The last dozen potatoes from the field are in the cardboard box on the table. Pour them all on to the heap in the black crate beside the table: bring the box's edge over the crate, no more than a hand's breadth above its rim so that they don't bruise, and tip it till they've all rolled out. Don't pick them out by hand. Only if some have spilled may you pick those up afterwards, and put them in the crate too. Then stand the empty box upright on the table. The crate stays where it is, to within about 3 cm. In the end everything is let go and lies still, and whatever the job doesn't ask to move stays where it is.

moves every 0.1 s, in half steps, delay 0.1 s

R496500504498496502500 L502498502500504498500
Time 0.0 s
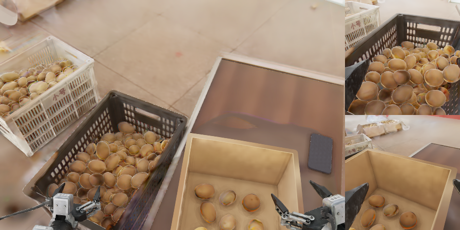C549 R567667344468528590594503533102e590676191 L436704368510526596599497490101e425697205

R495502511496494504500 L504494502498506496500
R490504525495488511500e563472532 L506488503495512492500e445490515
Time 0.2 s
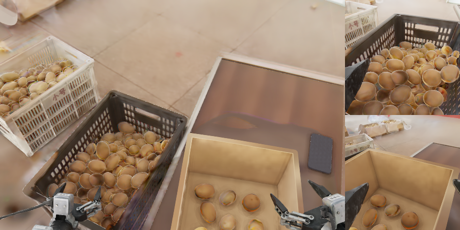C549 R566667344466528590594504535102e592675192 L437704368512527596599496488101e424697206

R483506534492480517500e587460548 L517478506495520488500e428488523
R486516544488474517500 L525470506493526489500
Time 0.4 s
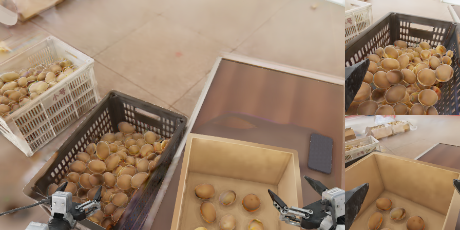C549 R564667347459527587591510540102e598673196 L438703368519528594598491483101e419696207

R485512552488470519500 L532466503491528487500
R488508559490468519500e594440599 L538462498491528489500
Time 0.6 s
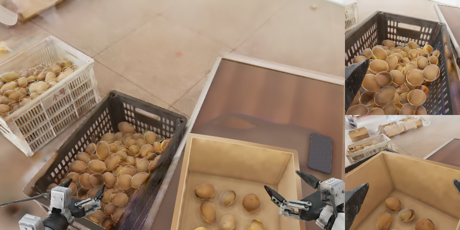C549 R561668351448528581585518549102e607669203 L442700368530530591595486473101e413695211

R490506561492468517500e597420605 L546460494491528489500e436480542
R495514555493470509500 L553460487489524493500e434476541
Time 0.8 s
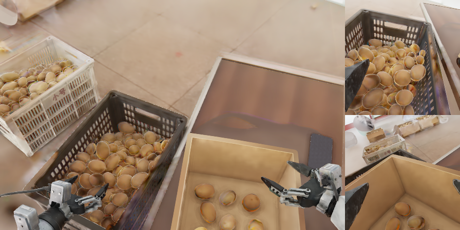C549 R559667357436525573577525559102e616664214 L447696368541532586591480464101e408694215

R495512553495472507500 L557464482488522499500
R497504549496474504500 L564464480490520499500
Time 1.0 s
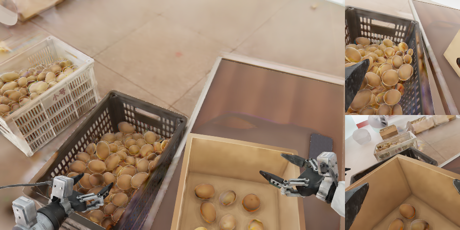C549 R557668361427524564568529567102e623657224 L452693366548535580588476458101e401692219

R498502546500476502500e527454596 L560462480492516501500e402442546
R498500542502476498500e513470591 L562470476490514505500e391424553
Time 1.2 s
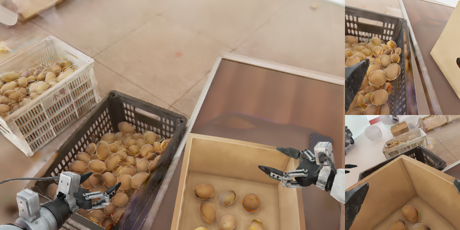C549 R556668366421523556561530573102e626653234 L458690364553537576584473454101e394688223

R500504540499476494500 L566472472489514509500
R498498540501478494469 L568472471489512511470
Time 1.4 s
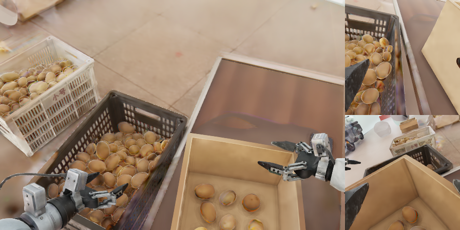C549 R556668369416524548554529579102e627651243 L464687362556542572583472452101e384680229

R496494541503480492469 L568470471491508511470
R496496537505482487477 L569474469489506513478
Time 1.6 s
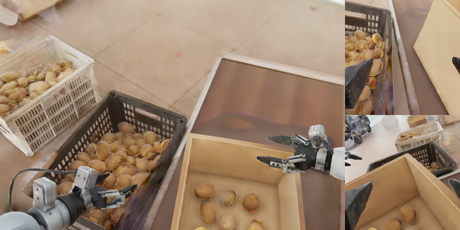C549 R555669372413527541548527584086e625652252 L470684359556547568583473451085e377674236

R498494536505482485493 L571474467487504513494e468430602
R495496531504482483500 L566474472489502515500e487440610
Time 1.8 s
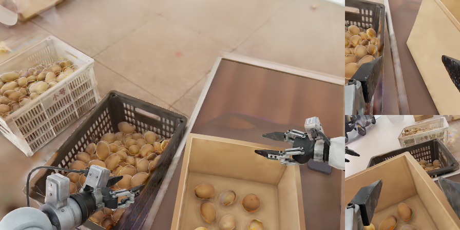C549 R555669375412531535543524587072e623652260 L477683356555553565583473452072e374668245

R495496529504482482500 L562476474490500517500
R492500525506482479500e490464561 L560478476488498517500
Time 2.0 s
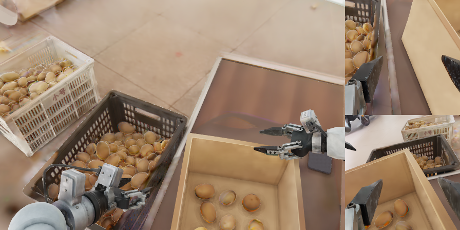C549 R554669377412536529538520590071e621651267 L483681353551559563585476454072e373663256

R492500525506484477500e491456555 L560476478488498517500e550478618
R494510521503484470500 L557480482486492519500e565470628
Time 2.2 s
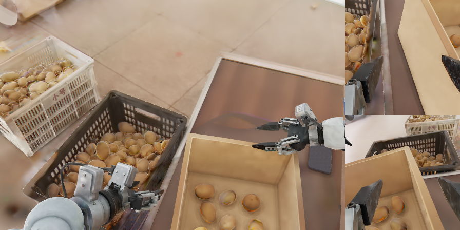C549 R553669380413543524533515593071e620648273 L488680351546566560587478457072e378662268

R492508519503486470500 L553482487486490519500
R491500511502492484500 L535488493493494513500
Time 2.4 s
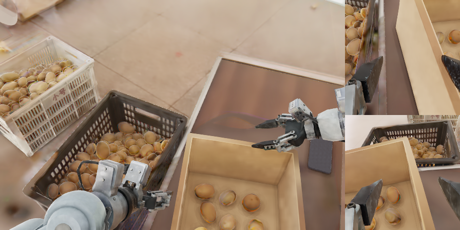C549 R553671381417552520530510595071e618644278 L494678348539572557590482461072e385659279

R493502509502492482500e498464524 L528492497493492513500e541448574
R493514507500492476500e499456526 L525500494487488515500e539406589
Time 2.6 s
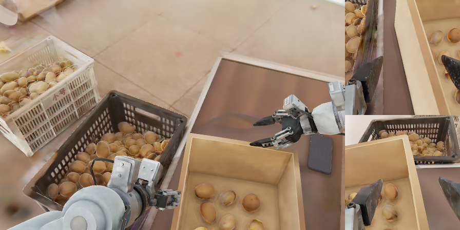C549 R552671382420557518527508596071e617642281 L497677347534576556592485464072e391656288

R493508509502492476500 L526492499490490517500
R496504504501496486500 L511494505497494510500
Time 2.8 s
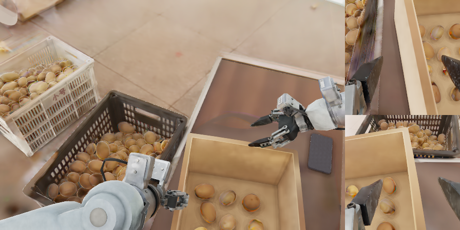C549 R552672383425564516525505597071e617638284 L500677346528580553594488469072e394647296

R492502503501496488500 L507496507497494510500e516418537
R494510503500494484500e499468514 L510504499491490511500e524402542
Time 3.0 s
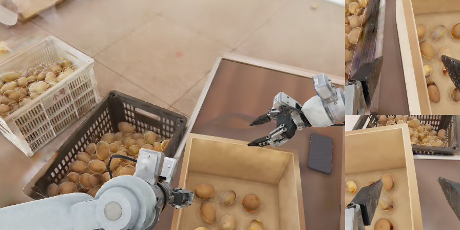C549 R551673384428568515524504597071e617636285 L502677346524582552595490471072e397639301

R488506501500494484500e498462518 L513494507495490513500
R494508503500494482500 L511498505495492511500
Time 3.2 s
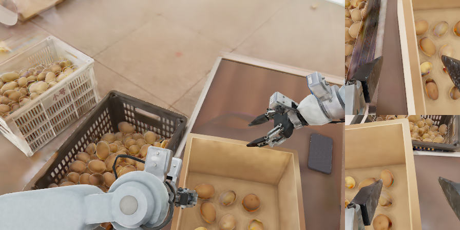C549 R550674384431571514522503597071e616634287 L503677345519585550596493475072e400630306

R496506502501496486500 L506500503495494509500e524430520
R490506503499496488500 L505500506495492509500e530430519
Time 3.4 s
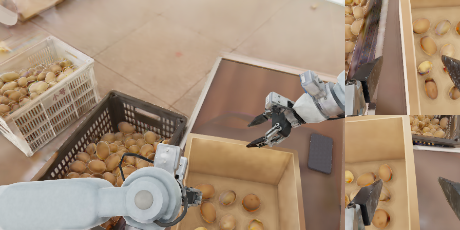C549 R550675384436575513521501598071e616631288 L504677345515586548597496477072e403623308

R494510501498496484500e495466515 L507498507495490511500
R492504501499498490500e499470508 L505498506497494506500
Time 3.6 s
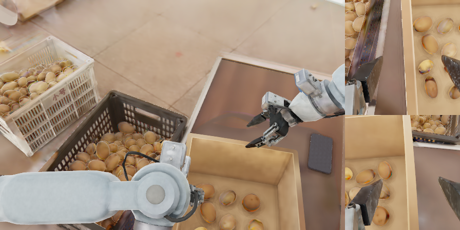C549 R550676384439578512520501598071e615630289 L505677345511588547598498480072e406617310

L501498506e510476503
Le502480500
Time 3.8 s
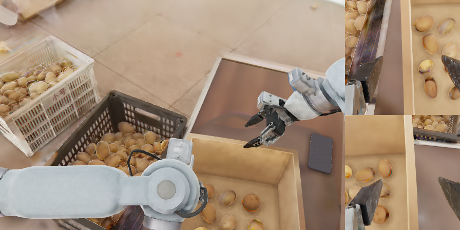C549 R549676384441580511519500598071e615627290 L506677345509588546598500481072e409614311

L496500502
L498500500
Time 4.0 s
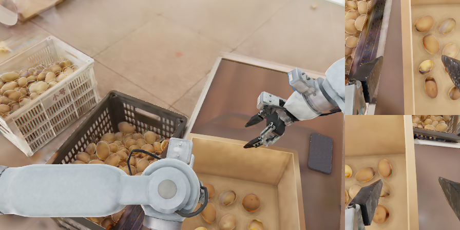C549 R549676384441580511519500598071e615627290 L505677346509588546598500481072e409613311

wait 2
R490512503 L501514510
R480524506 L502528518500498500500
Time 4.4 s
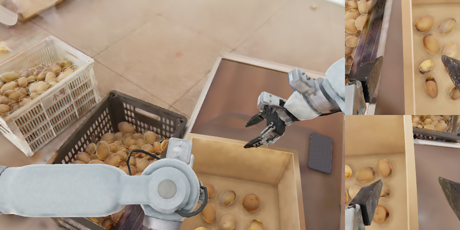C549 R549676385441580512519500598071e615627291 L505677346509588546598500482072e409613311

R463544508500498498500 L501550528e508484503
R455556510e484506518 L503560534498498502500e513480505
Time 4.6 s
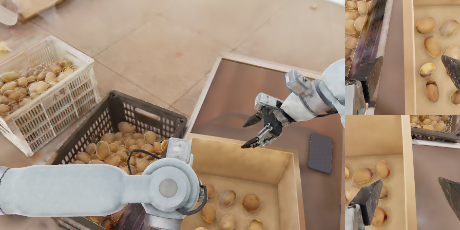C549 R547679386442580512520499598071e614628291 L506681348509588546598499482072e409613311

R455558508e484504518 L494556539
R462556506 L499556534
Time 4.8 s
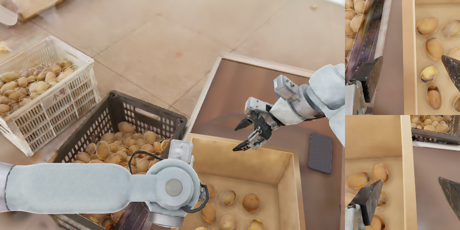C549 R542684387442580512519499598071e612629293 L506687352508589546599500483072e410612312

R460556506 L503562530
R468546501500498500469 L502548522498500500469e513502505
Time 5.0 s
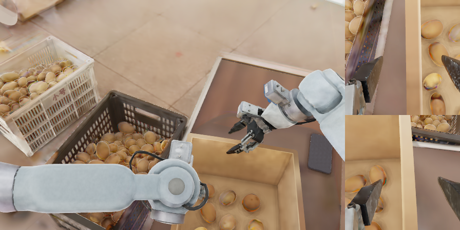C549 R538689388442581512519499598071e611630295 L506692355508588546599500483072e411614312

R480532500500498500469 L501532514500500500469e510490503
R492514501500500500460 L499510508502500502460
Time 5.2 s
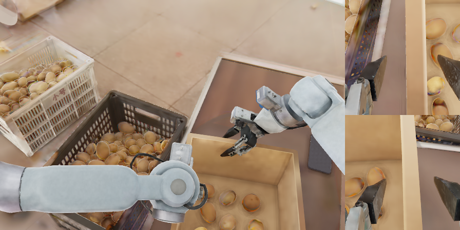C549 R536693388442581512519499598054e610631295 L507697357508589545599499483055e412614313

R494506499498500500460 L500504502500500502460
R498502498498500500464 L502500502500500500464
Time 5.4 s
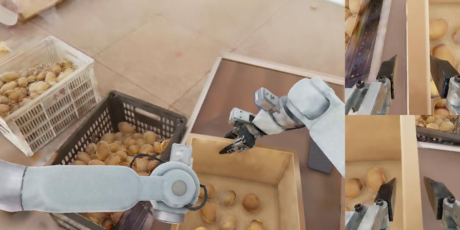C549 R535694388442581512519499598028e609632296 L506698357508589546599500483028e413614313

R498502500500498500480 L500500502500500500480
R498500504
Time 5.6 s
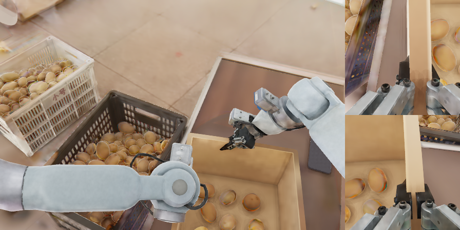C549 R535694388442581511518500598005e609632296 L506698358508589545599500484005e413614313

R498500504500500500495
R498500504500500500495
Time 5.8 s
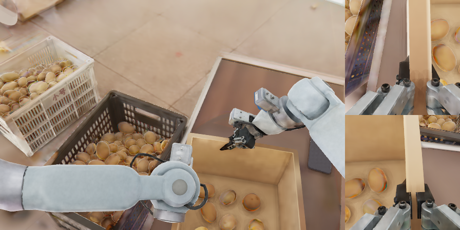C549 R535694388442581511518500598005e609632296 L506698358508589545599500484005e413614313

R498480504 L502478500
R498458502 L502458500
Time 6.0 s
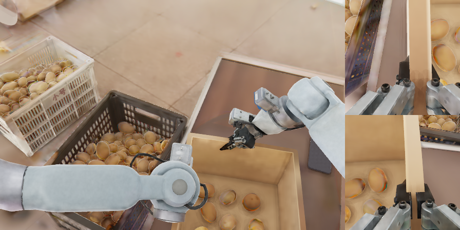C549 R535694388442581510518500598005e609632296 L506697358507589545599500484005e413613313

R500432504e508462501 L502432502
R502418504e508454501 L506418501
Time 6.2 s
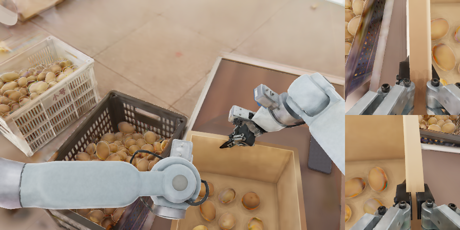C549 R535690388442581510518501598005e609630296 L506693357507589545599501484005e413611313

R502444504 L506444501
R502476504 L506476501
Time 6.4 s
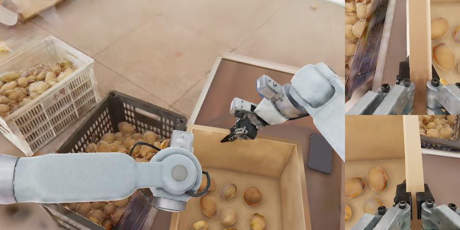C549 R535683388442581511518500598005e610626297 L506686358507589545599501484005e412608312

L506496497
R502496500 L506494499
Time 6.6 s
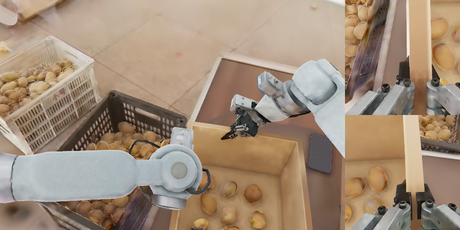C549 R535682388442581511518500598005e610625297 L506685358507589545599501484005e412607312

R502496500 L506494499
L506496499
L504496500
L504496500
L504496500
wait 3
R493498509 L495498509
R487496515502502502495 L489496515502502500496
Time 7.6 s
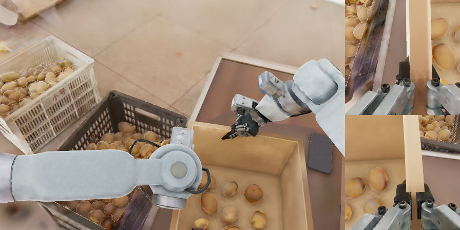C549 R535682388442581511518500598005e610625297 L506685358507589545599500483005e412607312

R475488533504504502495 L471488537504504504496
R468482545504506504495 L461482552504506504496
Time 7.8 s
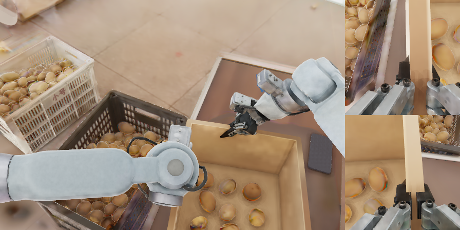C549 R533681390442580512519499598005e609625298 L505684360508589546598501482005e410607311

R454460561511508507495 L446460570509506507496
R448440567515510511495e472482527 L439442576513508511496
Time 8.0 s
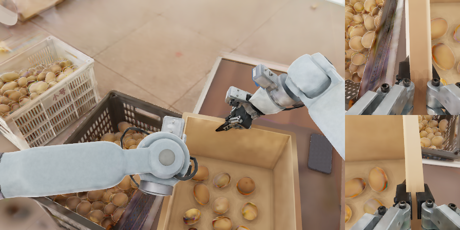C549 R530678395441579515521498598005e606625300 L500682366507588547598503480006e407605310

R446426570517508512495e474480525 L436430581517508512496
R446424566517508512495 L439428576517508512496e476446476
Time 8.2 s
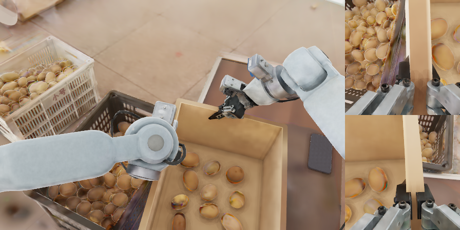C549 R524671402438575521525494597005e604623303 L494675374505585552597508477006e404602308

R446424564519508512495 L437428572519508514496e477442474
R442420562521508512495 L433426573519508514495
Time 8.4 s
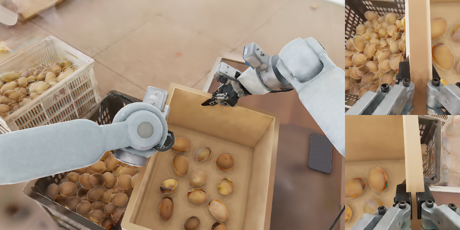C549 R519664408435571528528489595005e601622305 L487668381503582557596514474006e401597306

R442420560521508514495 L433426571519508514495
R441422558521508514495 L432426569521508514495
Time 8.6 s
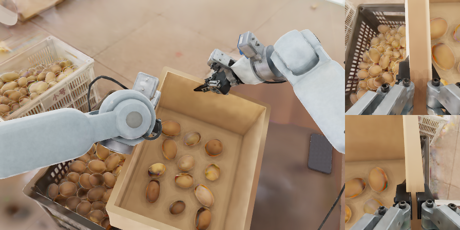C549 R514656414433565535532483593005e598622307 L481660389501578563594521472006e398593303

R439420554523510514495 L432426567523508514495e475454466
R439420550525510512495 L432428563523508512495e476450464
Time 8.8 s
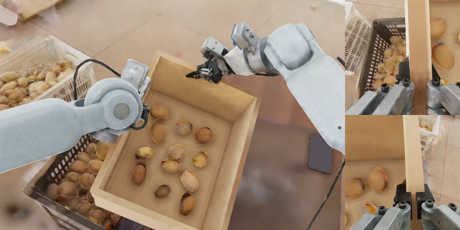C549 R508648420431559542536478591005e596622309 L474652396500572569592528471006e395591300

R436418546527508511495 L428426561525506514495
R434420545527508513495 L427428559525506514495
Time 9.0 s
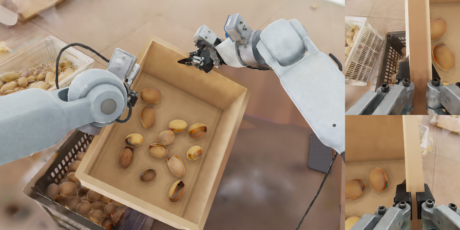C549 R502639425430552549541472587005e593622310 L467644403499566575589534471006e392586296

R432420541531508513495 L427430557527508513496
R431418539533508513495 L425430556531508513496e470472459
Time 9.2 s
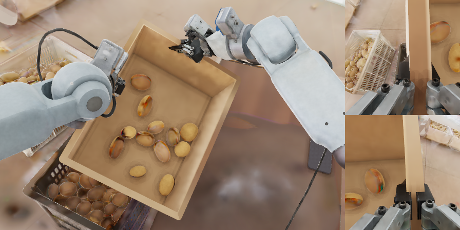C549 R496631430430543557545465582005e591623312 L460636409498557582587542472005e389585293

R433422531535508513495 L428436549533508513496e472468457
R432424527537508512495 L428438545536508515496
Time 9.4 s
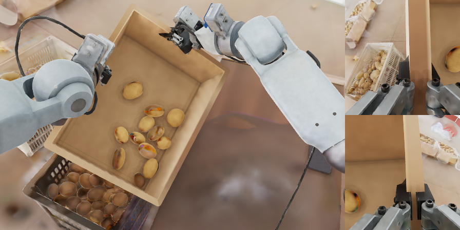C549 R489623434430533563549458576005e588625313 L452629415499547588584548475005e385584289

R439434518539508510495 L435450536535508513496
R447442511539508510495 L443460530535508511496
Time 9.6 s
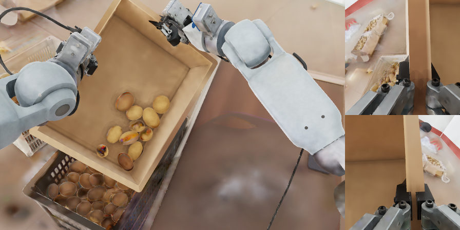C549 R483615437431520569553450568005e585627314 L445621420500535594581556480005e382583285

R456456504539506508496 L454474523535508509496
R464466500539506508496 L462484520535506509496
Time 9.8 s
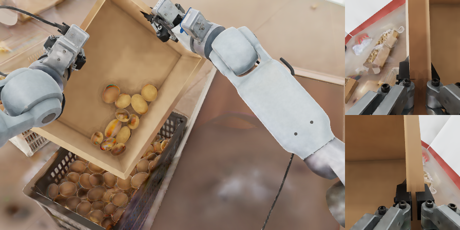C549 R478609438432508573557443559005e583630315 L439616423501522598578561485005e379585283

R475478494539506508496 L475496514537506508496
R481488490539506506495 L481504512537504508496
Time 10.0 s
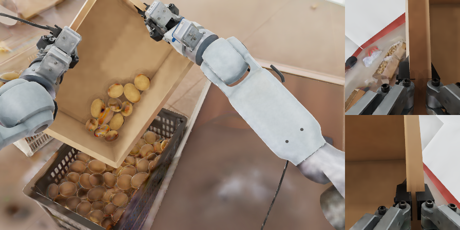C549 R475606438434495575560437549005e581633315 L436613425503508600576565492005e377588282

R495502486539504506495 L494520505537504506496
R504510482539502506495e492556485 L504526502537504508496
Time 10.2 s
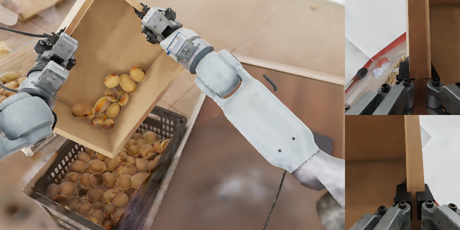C549 R474604437435483574562432539005e581638314 L434613426505494600574567501005e376592283

R515522472537504506495e500560478 L516536494537504508496
R521524464537506508495 L519536486537506508496
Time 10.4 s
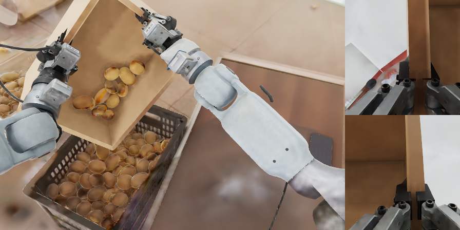C549 R475606435436471572564428528006e581643312 L435615426507480598573568509005e378596286

R525526451537508508495 L522536478537508508496
R527530443537508508495 L526538473537510508496e521566534
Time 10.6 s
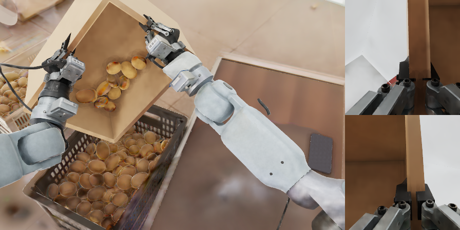C549 R478608431439460568567427516006e581648310 L437617424510467594571568517005e380601290

R528528439535510509495 L527534469535510509496e521568530
R526524435533510507495 L525530467533510507496
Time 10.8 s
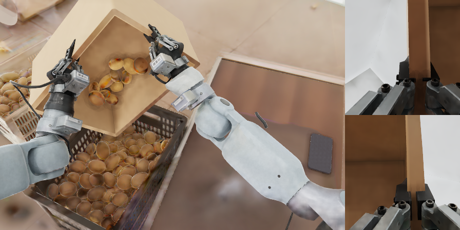C549 R481611425443449564569427504006e583653307 L440619421514455588570568523005e382607293

R521520432531508507495 L521526464531510507496
R515520430529508505495 L516524460531508505496
